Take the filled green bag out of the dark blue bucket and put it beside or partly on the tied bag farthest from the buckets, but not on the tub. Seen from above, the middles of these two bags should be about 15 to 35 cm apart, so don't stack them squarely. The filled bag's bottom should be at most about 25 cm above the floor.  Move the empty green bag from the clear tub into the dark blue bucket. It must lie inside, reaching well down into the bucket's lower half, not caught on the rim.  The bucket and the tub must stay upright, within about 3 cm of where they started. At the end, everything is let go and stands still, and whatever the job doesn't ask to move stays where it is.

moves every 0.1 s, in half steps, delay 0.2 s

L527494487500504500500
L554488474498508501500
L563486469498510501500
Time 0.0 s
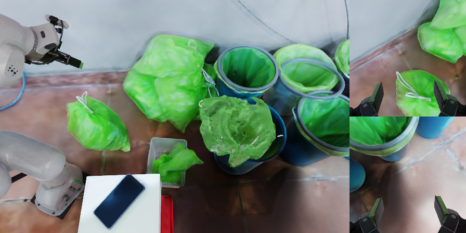C561 R639672289520589542590501456088e563626161 L400667402522587544590499457087e349627259

L581480460498512501500
L587474455497512499500
L593470450496514500500
L574474459496510497500
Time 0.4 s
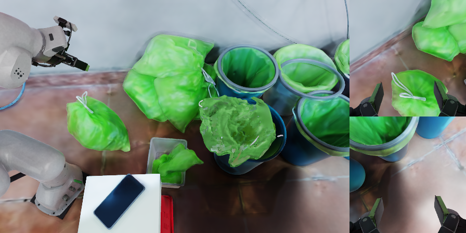C561 R639672289520589542590501456088e563626161 L410666397523587543587501451087e348627260

L574474459495510498500
L578476459495510498500
L589474454495512498500
L574478464495510498500
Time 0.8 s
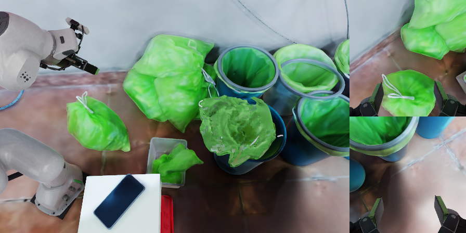C561 R639672289520589542590501456088e563626161 L419664393525587542585502447087e346627261

L578478464493510499500
L582478462493512499500
L592476457491514500500
L576480465494510501500
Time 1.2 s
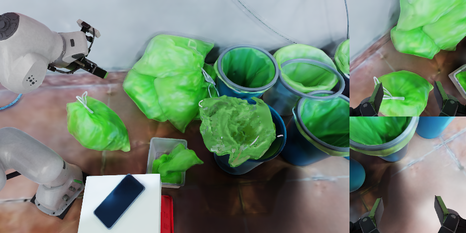C561 R639672289520589542590501456088e563626161 L429661388526588540582502442087e345625263

L580480463492510502500
L583478461492510502500
L593476454491512500500
L575480463493510499500
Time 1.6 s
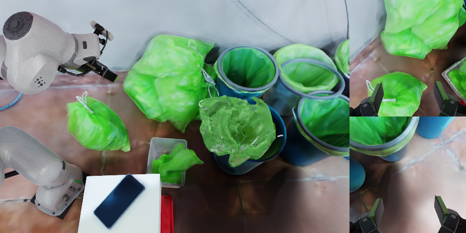C561 R639672289520589542590501456088e563626161 L439659383527588538578503438087e346622267

L579480461493512499500
L581480460491512500500
L592478455491514500500
L577482462491510500500
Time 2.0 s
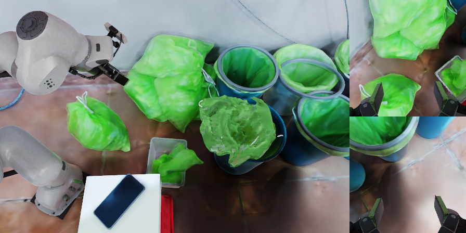C561 R639672289520589542590501456088e563626161 L451657377529589535573503432087e348618271

L581482460492510502500
L584484458492512502500
L592482452492514502500
L576484460491510500500
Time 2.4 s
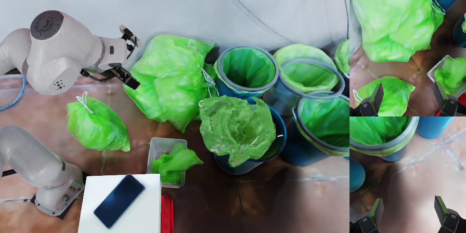C561 R639672289520589542590501456088e563626161 L462655372530590533569504428087e350614275

L578484459491510500500
L582484458491512500500
L592484452491514500500
L575486458491510500500
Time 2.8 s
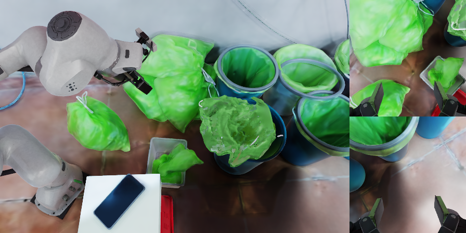C561 R639672289520589542590501456088e563626161 L472653367531590531564504424087e354611279

L580486458491510500500
L584488458492510502500
L592486452492510502500
L576488460492508502500
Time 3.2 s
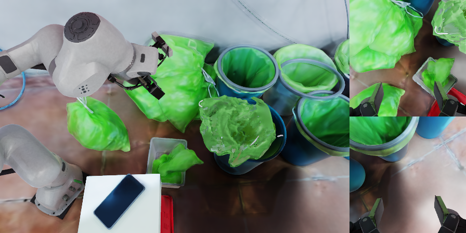C561 R639672289520589542590501456088e563626161 L483652362531591528560504420087e359607284

L579488461492508502500
L582490462492508502500
L589488459492508502500
L573490466495506503500
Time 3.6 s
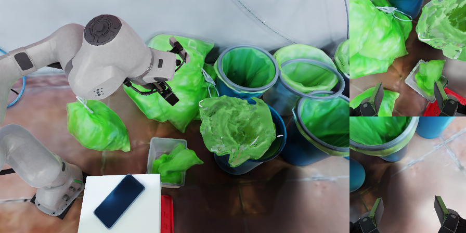C561 R639672289520589542590501456088e563626161 L492652357532591525556503417087e364605288

L575490467495506503500
L577492471497508504500
L585490469500508504500
L570490479500506504500
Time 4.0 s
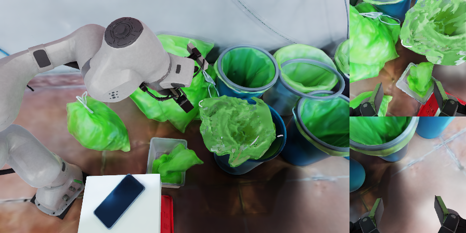C561 R639672289520589542590501456088e563626161 L503652350533592521552500415087e370603293

L574492479500506504500
L579494479499506503500
L587494473500508504500
L572494478499506503500
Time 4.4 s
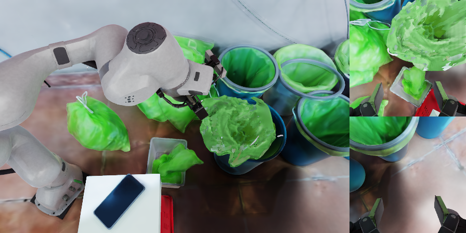C561 R639672289520589542590501456088e563626161 L514652345533592519548501412087e376601300

L575494476497506504500
L578494477497506504500
L587494473498508505500
L573492477497506504500
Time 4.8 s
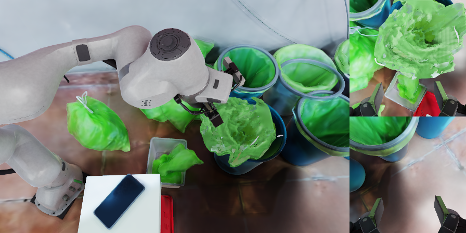C561 R639672289520589542590501456088e563626161 L525653339533593517543501410087e385601308

L580494476496508502500
L582494475496508502500
L583494470497508504500
L573494471497506504500
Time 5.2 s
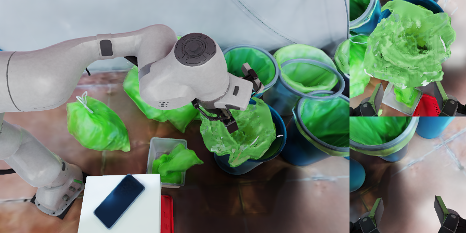C561 R639672289520589542590501456088e563626161 L534653336533593516539501408087e393602316

L566496472495506503500
L559496480496504502500
L552494483
L544492485498502501500
